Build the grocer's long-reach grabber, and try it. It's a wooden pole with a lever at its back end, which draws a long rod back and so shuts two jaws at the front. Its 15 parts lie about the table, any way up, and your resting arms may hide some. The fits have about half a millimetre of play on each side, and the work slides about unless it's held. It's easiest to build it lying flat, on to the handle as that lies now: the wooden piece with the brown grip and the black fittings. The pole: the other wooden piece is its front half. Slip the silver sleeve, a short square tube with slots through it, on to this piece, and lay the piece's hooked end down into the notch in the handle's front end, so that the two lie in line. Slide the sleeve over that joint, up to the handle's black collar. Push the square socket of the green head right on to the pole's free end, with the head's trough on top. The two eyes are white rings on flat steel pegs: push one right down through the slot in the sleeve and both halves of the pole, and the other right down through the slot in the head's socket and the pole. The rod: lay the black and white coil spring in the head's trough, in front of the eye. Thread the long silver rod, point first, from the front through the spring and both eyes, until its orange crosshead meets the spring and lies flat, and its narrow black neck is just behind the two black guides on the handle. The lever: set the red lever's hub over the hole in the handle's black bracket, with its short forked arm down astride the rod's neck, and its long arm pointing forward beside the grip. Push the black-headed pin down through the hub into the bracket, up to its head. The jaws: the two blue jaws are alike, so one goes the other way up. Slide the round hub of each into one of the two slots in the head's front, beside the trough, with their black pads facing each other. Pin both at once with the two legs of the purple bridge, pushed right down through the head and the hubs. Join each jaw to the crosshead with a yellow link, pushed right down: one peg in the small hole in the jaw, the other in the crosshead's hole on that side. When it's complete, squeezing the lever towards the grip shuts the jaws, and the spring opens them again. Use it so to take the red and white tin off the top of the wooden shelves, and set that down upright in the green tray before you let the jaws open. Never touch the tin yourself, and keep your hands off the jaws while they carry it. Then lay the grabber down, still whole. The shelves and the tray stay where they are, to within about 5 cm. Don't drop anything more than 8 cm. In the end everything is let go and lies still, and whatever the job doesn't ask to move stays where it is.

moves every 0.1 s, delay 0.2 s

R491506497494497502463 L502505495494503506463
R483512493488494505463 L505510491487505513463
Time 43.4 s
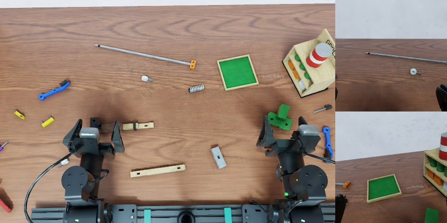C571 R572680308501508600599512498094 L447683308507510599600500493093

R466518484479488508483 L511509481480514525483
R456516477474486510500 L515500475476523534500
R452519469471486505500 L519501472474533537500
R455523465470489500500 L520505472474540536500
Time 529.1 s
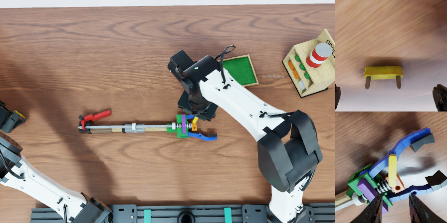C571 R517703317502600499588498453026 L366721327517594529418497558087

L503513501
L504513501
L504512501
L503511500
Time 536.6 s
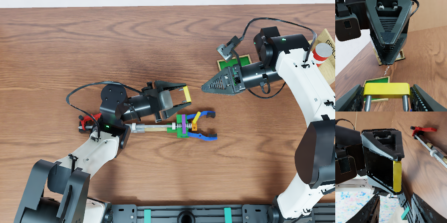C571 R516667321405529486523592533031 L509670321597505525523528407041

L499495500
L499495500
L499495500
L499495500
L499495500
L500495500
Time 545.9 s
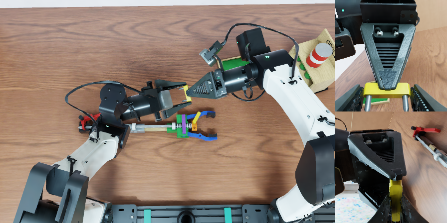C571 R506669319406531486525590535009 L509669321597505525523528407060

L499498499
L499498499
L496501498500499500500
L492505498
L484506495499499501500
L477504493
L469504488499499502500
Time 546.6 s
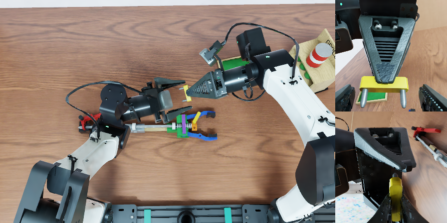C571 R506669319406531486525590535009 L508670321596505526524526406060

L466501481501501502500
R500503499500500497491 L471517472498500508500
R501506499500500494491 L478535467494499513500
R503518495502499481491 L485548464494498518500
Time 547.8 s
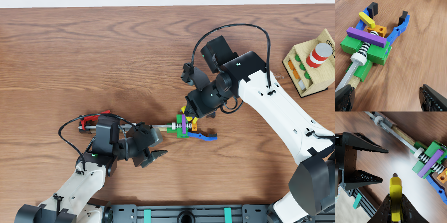C571 R508688310457590492575541552009 L489711299578556528536496407060

R529550503513506468491 L499503496502502502500
R525546505507506479491 L500501496502502501500
R520543502502505484491 L500500496502502501500
R516537499499504489491 L501500496502502501500
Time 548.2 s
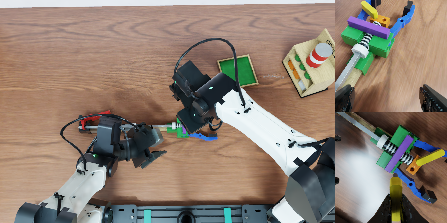C571 R513699309486599507583508555009 L488712299576558529537497407060

R514533497497504491491 L501500496502503500500
R511525496498503493491 L501499496502503500500
R510521497498503493491 L501499496502503500500
R510520496498503493491 L501499496502503500500
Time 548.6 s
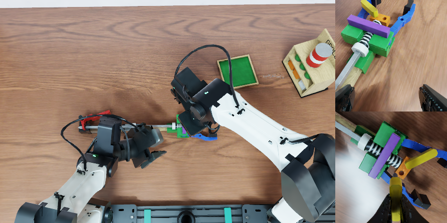C571 R514704309490599508584504554009 L488712299576558529538497407060

R509519496497503494491 L501499496503503500500
R509519496497502494491 L501499496503503500500
R509519496497502494491 L501499497502502500500
R509519496497502494491 L502498497502502499500
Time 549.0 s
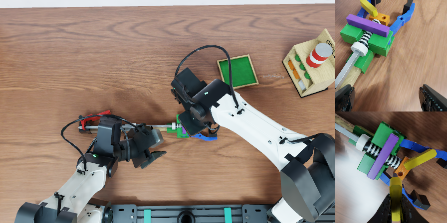C571 R515704310491599509584503554009 L488712299576559528537497407060

R509519496497502494491 L502498497502502499500
R509519496497502494491 L501498497502502499500
R509519496497502494491 L502497498502502499500
R508516497498502495491 L502497498502502499500
R505509499500502497491 L502497498502502499500
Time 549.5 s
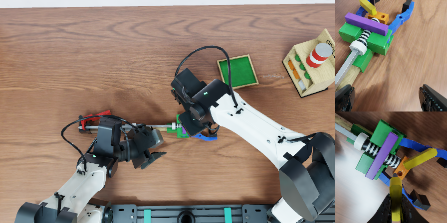C571 R516707309493600507584502553009 L488712298576559528537497407060

R502503500 L502497498502502499500
R501502500 L502497498502502499500
L502497498502502499500
L502497498502502499500
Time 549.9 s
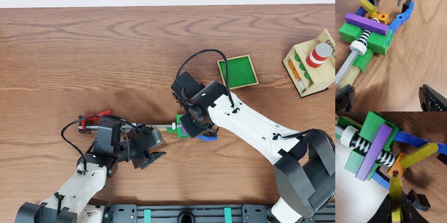C571 R517709309496600506585501552009 L488712298576559528537497407060

L501498499
L501499499
hold
hold
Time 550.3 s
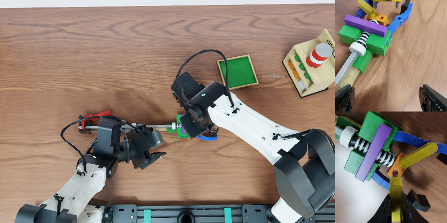C571 R517709309496600506585500552009 L488712298576558528536498407060

hold
hold
R501501500499499500491
R501502499
R501505499498498498491
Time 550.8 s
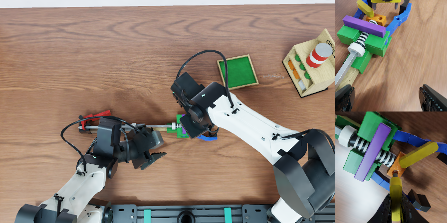C571 R517709308496600507585500552009 L488712298577558528535498406060

R502508498497498498491
R501507498497498498491
R501504499498497498491
R501503499498497499491
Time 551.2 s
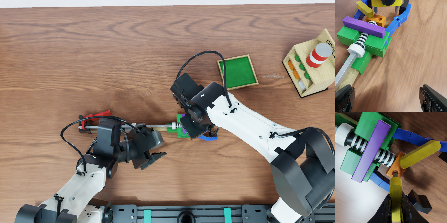C571 R517711308498600505585500552009 L488712298577557528535498406060

R501502499499497499491
hold
hold
hold
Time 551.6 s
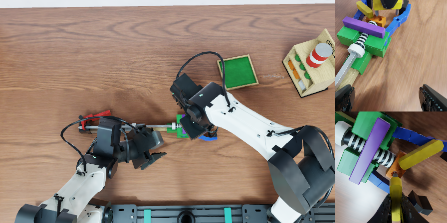C571 R517712308498600504585499552009 L488712298577557528535498406060

R501502499499497499507
R501503499498498499500
R502505498498498498500
R501506498498498498500
R501506498497498498500
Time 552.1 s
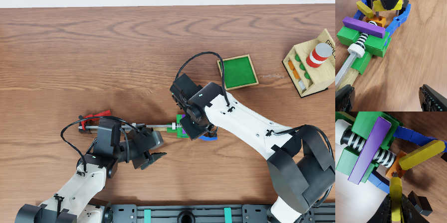C571 R518713308499600503584499554010 L488712298577557528535498406060

R502507498497498498500
R502507499497498498500
R501506499498498499500
R500507500
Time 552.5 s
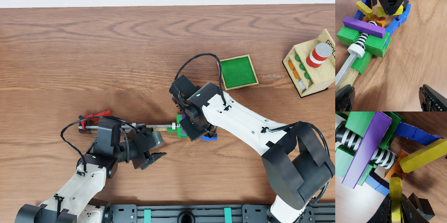C571 R518715307501600501583499555010 L488712298577557528535498406060

R500508501498499499500
R501508500
R500507500
R500503501
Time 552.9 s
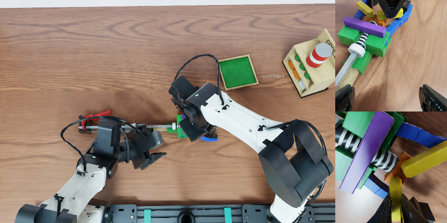C571 R518717307502600499583499556010 L488712298577557528535498406060

R500503501
R500503501
R500503501
R500503501
R500503501
